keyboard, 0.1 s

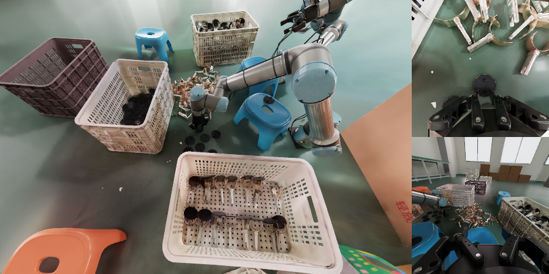R 455 415 1018, -85 52 5, 2 -6 100, 87. L -44 814 564, 0 100 0, 91 0 41, 32. Camera 837, 0 85 52, 100 0 0

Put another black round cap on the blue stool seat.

L> x32
